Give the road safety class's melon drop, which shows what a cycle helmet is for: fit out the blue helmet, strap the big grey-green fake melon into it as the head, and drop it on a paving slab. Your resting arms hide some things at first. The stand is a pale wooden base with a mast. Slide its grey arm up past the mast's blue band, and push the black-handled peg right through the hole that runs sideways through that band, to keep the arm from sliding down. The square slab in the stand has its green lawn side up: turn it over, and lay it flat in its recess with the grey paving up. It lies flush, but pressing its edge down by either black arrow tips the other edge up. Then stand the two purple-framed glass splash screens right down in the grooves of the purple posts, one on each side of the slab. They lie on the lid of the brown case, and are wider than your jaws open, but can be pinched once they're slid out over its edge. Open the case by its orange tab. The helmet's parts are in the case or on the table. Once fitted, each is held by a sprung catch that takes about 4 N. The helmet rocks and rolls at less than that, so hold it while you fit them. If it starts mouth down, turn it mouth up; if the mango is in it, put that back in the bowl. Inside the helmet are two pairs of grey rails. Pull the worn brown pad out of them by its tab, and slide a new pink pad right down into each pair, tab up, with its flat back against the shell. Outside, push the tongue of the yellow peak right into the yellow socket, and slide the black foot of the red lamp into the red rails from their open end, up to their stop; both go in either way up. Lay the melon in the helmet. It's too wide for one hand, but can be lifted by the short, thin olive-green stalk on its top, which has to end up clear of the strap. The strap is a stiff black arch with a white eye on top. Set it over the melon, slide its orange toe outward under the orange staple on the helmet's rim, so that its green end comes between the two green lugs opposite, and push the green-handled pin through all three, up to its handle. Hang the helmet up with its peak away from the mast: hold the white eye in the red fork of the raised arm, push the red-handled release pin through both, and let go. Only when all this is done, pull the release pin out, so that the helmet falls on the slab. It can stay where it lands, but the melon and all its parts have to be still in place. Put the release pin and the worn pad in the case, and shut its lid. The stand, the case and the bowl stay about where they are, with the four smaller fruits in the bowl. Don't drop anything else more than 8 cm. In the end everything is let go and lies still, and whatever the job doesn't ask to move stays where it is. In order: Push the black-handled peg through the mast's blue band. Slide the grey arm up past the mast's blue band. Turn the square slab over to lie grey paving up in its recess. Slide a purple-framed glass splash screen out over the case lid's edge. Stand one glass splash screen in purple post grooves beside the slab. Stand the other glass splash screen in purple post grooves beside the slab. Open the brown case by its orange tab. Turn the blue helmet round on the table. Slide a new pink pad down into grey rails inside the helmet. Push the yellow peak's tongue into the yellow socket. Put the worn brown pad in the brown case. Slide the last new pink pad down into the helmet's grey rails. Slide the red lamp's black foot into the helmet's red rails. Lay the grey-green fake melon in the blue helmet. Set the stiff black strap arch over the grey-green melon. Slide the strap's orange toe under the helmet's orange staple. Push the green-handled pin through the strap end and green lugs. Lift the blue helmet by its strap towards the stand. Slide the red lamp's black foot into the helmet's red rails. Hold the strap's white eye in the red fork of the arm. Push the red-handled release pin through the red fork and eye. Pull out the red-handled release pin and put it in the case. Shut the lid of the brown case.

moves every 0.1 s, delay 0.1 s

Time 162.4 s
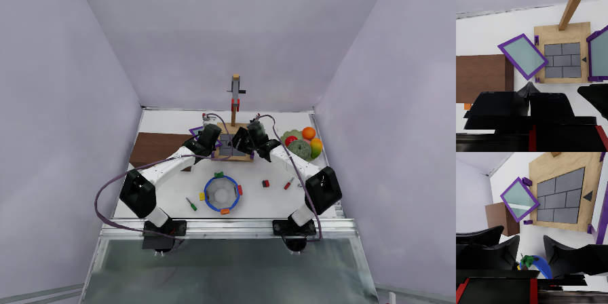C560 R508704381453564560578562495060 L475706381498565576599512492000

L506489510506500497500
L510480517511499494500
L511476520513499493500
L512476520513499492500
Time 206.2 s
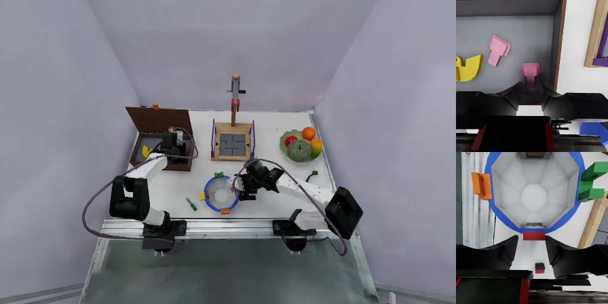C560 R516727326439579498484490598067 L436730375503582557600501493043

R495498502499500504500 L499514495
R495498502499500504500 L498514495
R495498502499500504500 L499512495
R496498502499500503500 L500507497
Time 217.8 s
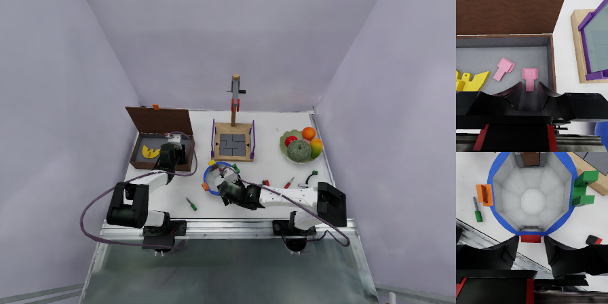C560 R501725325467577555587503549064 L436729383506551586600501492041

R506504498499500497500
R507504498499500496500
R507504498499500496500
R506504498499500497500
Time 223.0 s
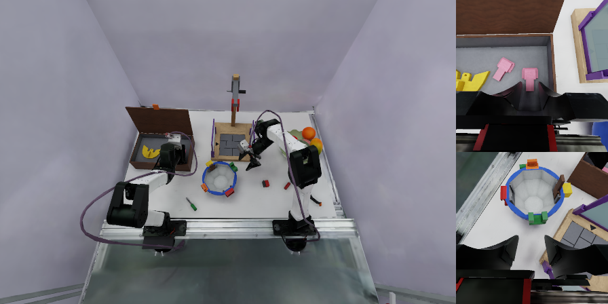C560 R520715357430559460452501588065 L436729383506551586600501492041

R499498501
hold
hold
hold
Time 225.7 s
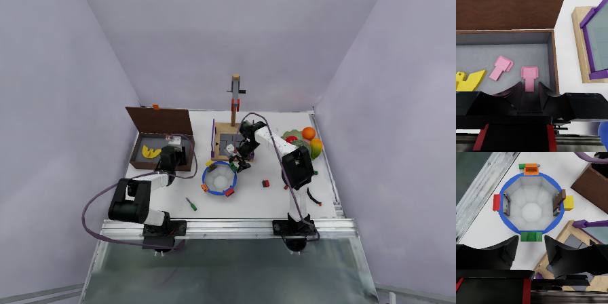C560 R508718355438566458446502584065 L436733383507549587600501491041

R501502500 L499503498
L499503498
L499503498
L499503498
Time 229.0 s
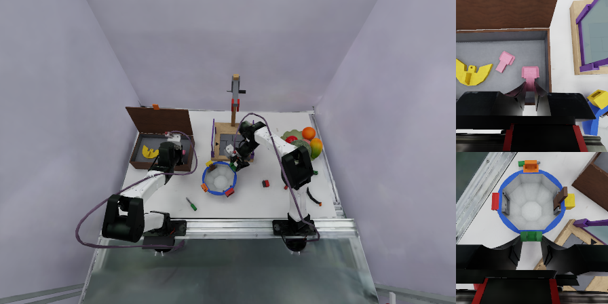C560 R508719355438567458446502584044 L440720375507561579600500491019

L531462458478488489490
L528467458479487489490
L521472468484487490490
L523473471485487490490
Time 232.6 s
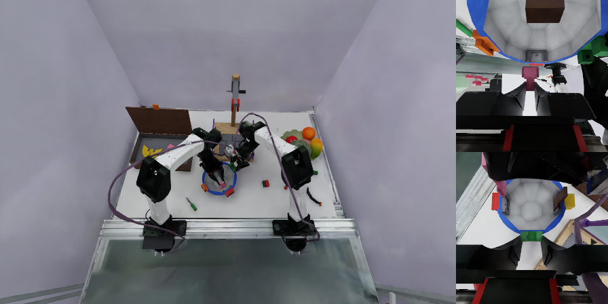C560 R508719355438567458446502584044 L493708331531587461585493553019

L513494501500498496490
L509494502501498497490
L505495503
L503496503
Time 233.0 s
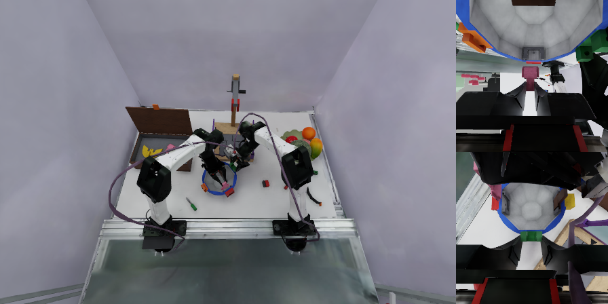C560 R508719355438567458446502584044 L496707330534586461583492555019

L501497502
L501497502
L500497501
L500497501
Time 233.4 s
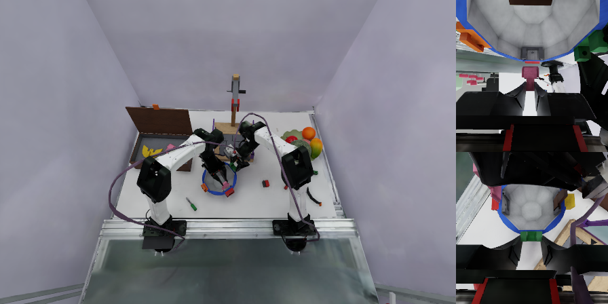C560 R508719355438567458446502584044 L497707331534586461583492555019

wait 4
L500503500
L501506500
L501508499
L501510499
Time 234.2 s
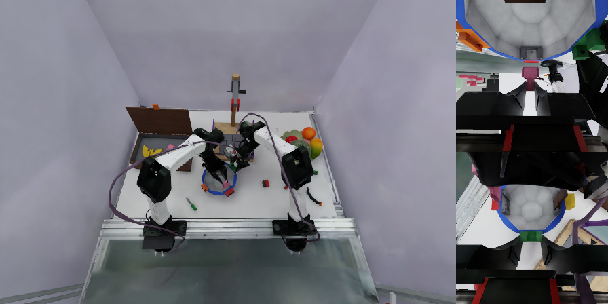C560 R508719355438567458446502584044 L497707331535586462583491555019

L501513498
L500515497
L499515496
L498513496497500501490
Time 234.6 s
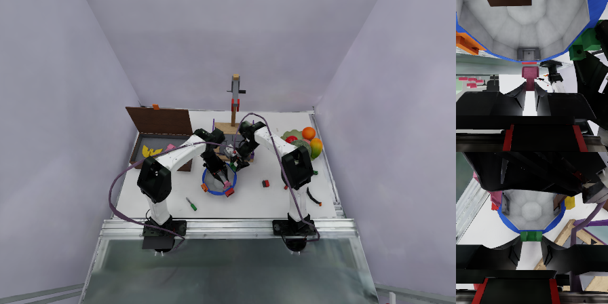C560 R508719355438567458446502584044 L498708331536586463583488554019

L498511497497500502490
L497510497497500502490
L497509496497500502490
L497509496497500502490
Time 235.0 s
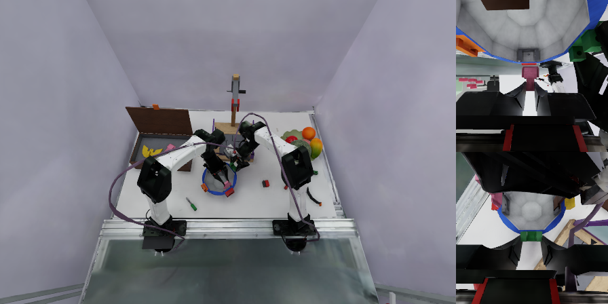C560 R508719355438567458446502584044 L498708331536586464583488554019

L497509497497500502490
L498507498
L499504499
hold
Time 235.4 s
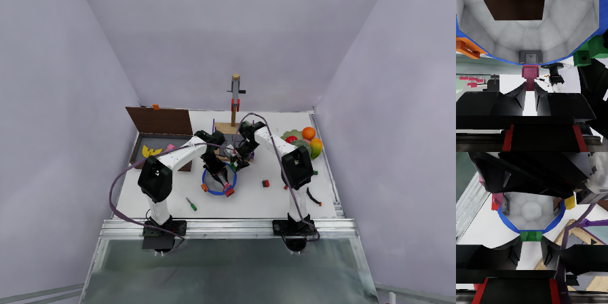C560 R508719355438567458446502584044 L498710330535586462583491554019

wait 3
L501501501
L502502501500500499490
L502504501
L502505501
L502506501
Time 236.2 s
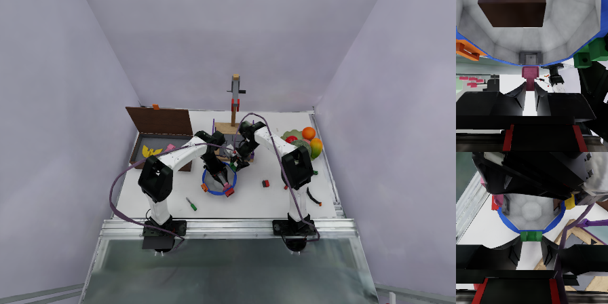C560 R508719355438567458446502584044 L498711330535585462583491554019

L502505502
L501505501
L501506500
L501506500
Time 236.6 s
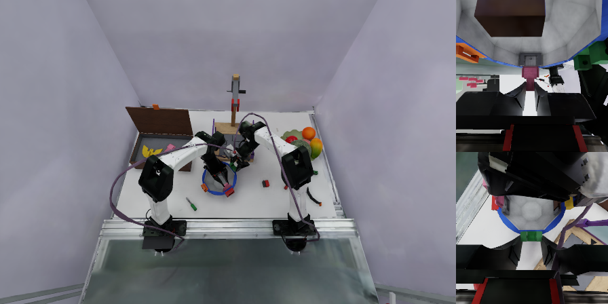C560 R508719355438567458446502584044 L498712331535585461583490554019

L501505500
L500505500
L500505500
L500505500
L500505500
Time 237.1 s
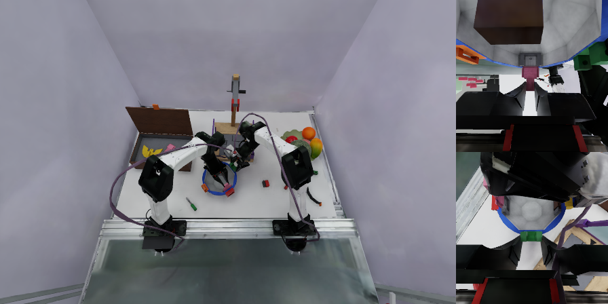C560 R508719355438567458445502584044 L498712330536585461583490555019

L500505500
L500504500
L500507500
L501510500
L501512500
L501515500500500501490
L502517500
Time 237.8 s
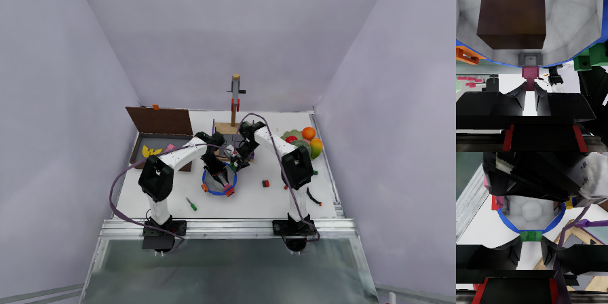C560 R508719355438567458445502584044 L498712330537584461583490555019

L501519501
L500521502503501503490
L500517502503501504490
L499510503504500503490
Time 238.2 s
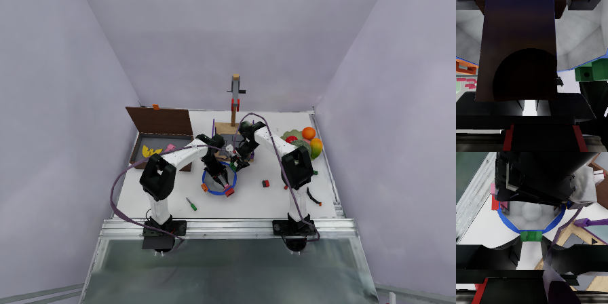C560 R508719355438567458447503584044 L498717331537584460582490556019

L498511502504500504490
L497512502503500505490
L497511503503500506490
L496512503503500506490
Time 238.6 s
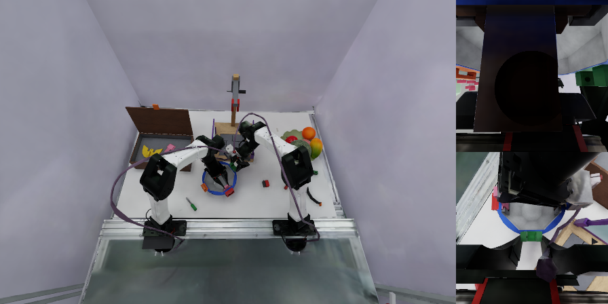C560 R508719355438567458447503585044 L498719331537584461583490555019

L496514504504500507490
L496514504503500506490
L496513504503500506490
L497509503502500504490
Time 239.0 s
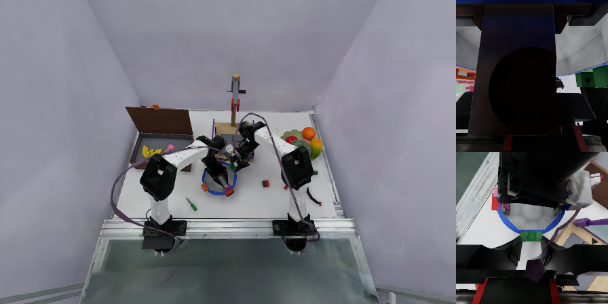C560 R508719355438567458447504585044 L499719331536585462583490555019

L499507502501500503490
L500504501500500502490
L501501500500499500490
L502501500
L502502500
L501502500
L501501500
L501502500
L501502500
L501502500
L501502500
L501502500500500500515
L501502500500500500515
L501502500500499500514
L501502500
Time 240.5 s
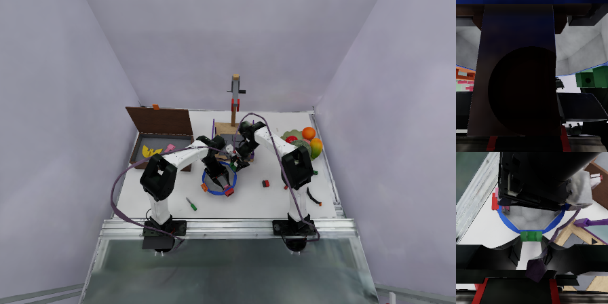C560 R508719355438567458446503584044 L499719331536585462583490555033

L501502500
L501502500
L501502500
L501502500
L501502500
L498493503
L494485507
L490477511
L488469514
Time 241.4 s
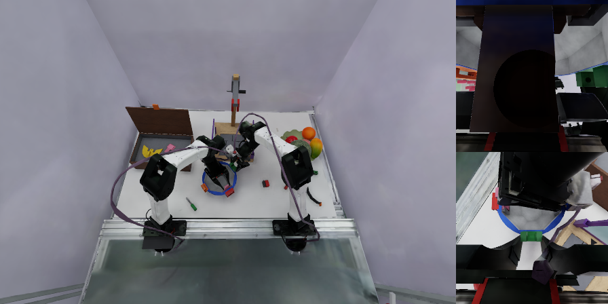C560 R508719355438567458445502584044 L498718331536585461583490555033

L476474518505503501500
R500500500498502499490 L464484518508506503500
R500500500498502499490 L453493517511509505500
L462495513510508505500
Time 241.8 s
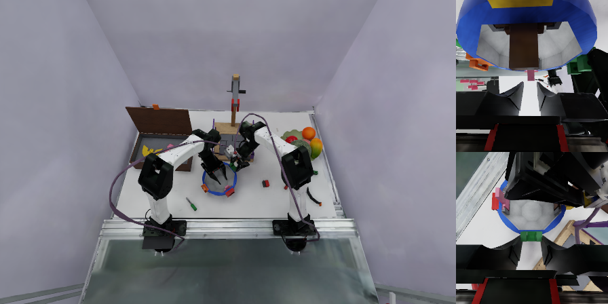C560 R508719355438567458444501583044 L492714336536586463583488554033

L460494514513510505500
L458493514515511505500
L450493518518512506500
L458492514515509505500
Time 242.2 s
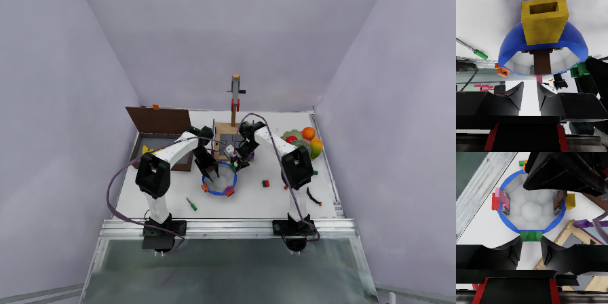C560 R508719355438567458445502584044 L484715340532589468587486548033

L456494513514509506500
L455496511514511507500
L448498515515511507500
L457496512513509506500
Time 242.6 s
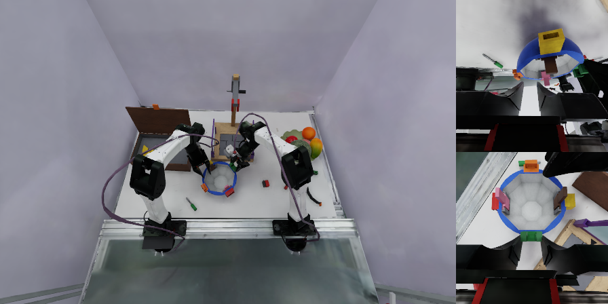C560 R508719355438567458446502584044 L473715345528593476590483540033

R504497496505500502490 L457496514514510506500
R509495491510499504490 L457497515515511507500
R513493487515499506490 L451498518517512507500
R512492491514499504490 L459496515515509506500
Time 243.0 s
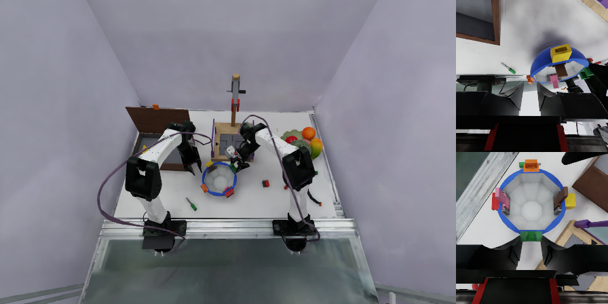C560 R509719353436566459446500584044 L463716348524595483593482532033

R513491494517498504490 L457496518516509506500
R512490496519498505490 L457496519517511507500
R514489494523498507490 L451497522518512507500
R512490498520498505490 L459496518515509507500
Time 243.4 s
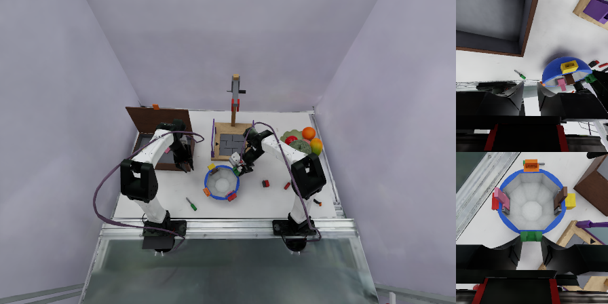C560 R512719348434567465446490583044 L452717352522597491595481524033

R512490500521498505490 L458495519516510507500
R511491500522498506490 L458496520517511508500
R512491498525497508490 L451496523519511508500
R510491501522497506490 L459495519516508507500
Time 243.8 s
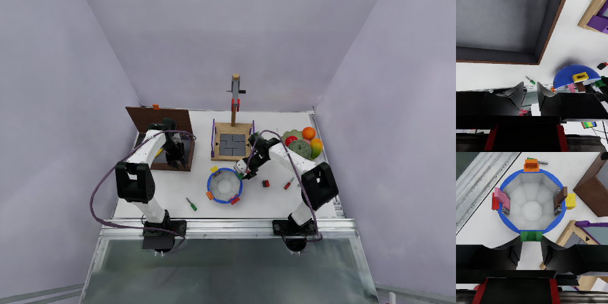C560 R516718343431568474446476580044 L440718357519598501597481514033

R510492503522498506490 L458494521516509508500
R510493503523498507490 L457494522517511508500
R513495500527498508490 L450494524519512508500
R510495504523498506490 L459493520516509508500
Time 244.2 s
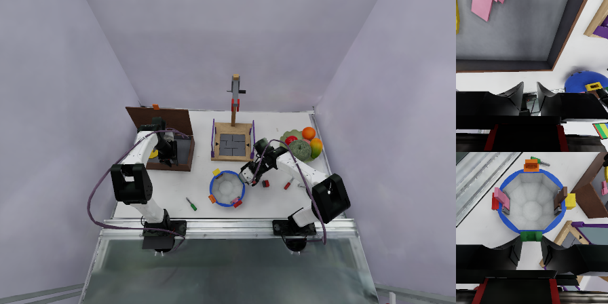C560 R519718339429567480446466577044 L431719361517598509598482506033

R507495509517499503490 L459492521517509508500
R503495515513500501490 L460491523517511508500
R502495516512500501490 L453492525519511508500
R502495516511500501490 L460491521516508507500
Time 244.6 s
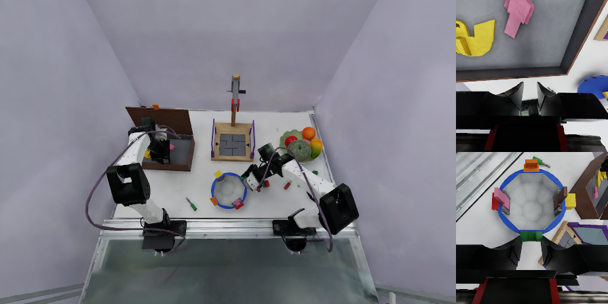C560 R521718337427567484446459573044 L420721365515597518599485497033

R502495516511500501490 L461491522517509507500
R502496515511500501490 L462492524517511506500
R501496513510501501490 L459492526518512506500
R500496509507500501490 L463492523516509506500
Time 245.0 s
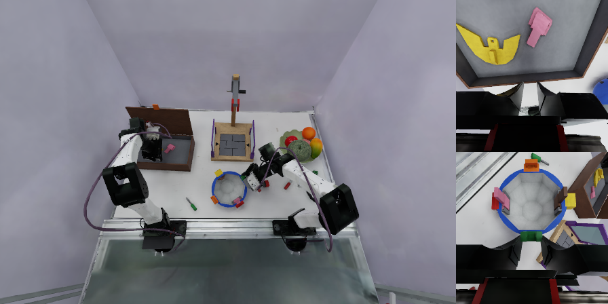C560 R521718339427567487446455571044 L409721369513595528599489490033

R500497505505500500490 L467493522514509506500
R499498503 L474495521513509505500
L475496520512508504500
L474495518511506504500
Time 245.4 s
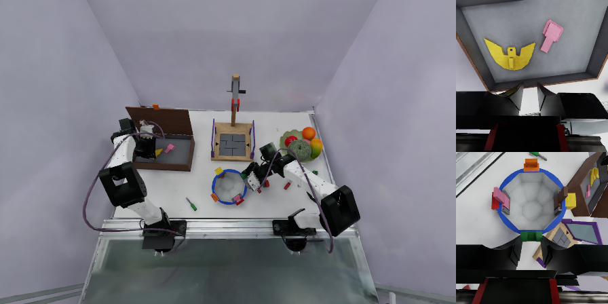C560 R522717341427567491446451568044 L401721373513592537598493482033

L477494517510505504500
L481493516509505504500
L483492516509504504500
L483491516509503504500
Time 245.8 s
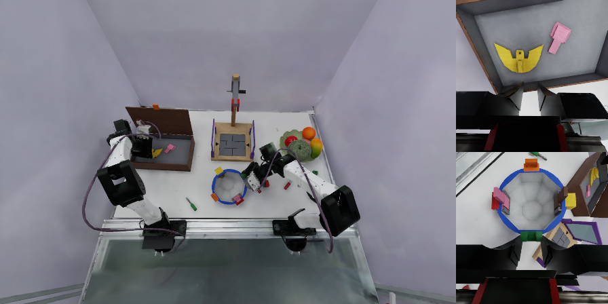C560 R522717341427567491446451568044 L396722375514591540598495478033

L482490516509503504500
L482491515508503504500
L484490514507502504500
L487489514507502503500
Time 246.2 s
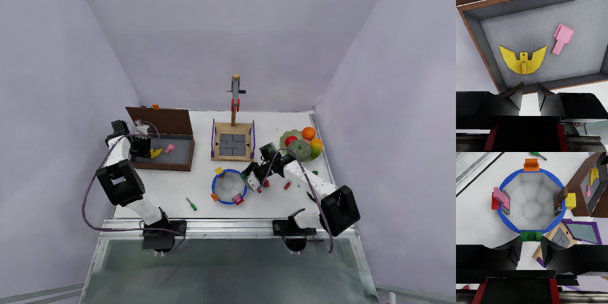C560 R522717341427567491446451568044 L394723376514590542597496476033

L489487514507501503500
L489487514507501503500
L489487513507500504500
L489487513507500504500
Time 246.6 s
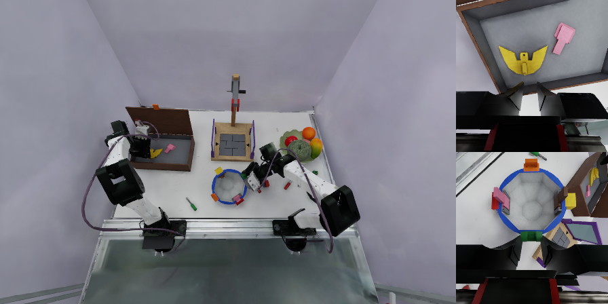C560 R522717341427567491446451568044 L394723376515589542597496475033

L490487512506500503500
L493489509505500502500
L496493506503500501500
hold
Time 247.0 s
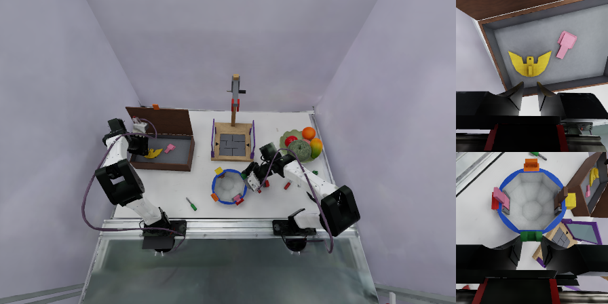C560 R522717341427568491446451568044 L391720379512587547597500475033

L502501499
L502501498
L501501498
L501501498
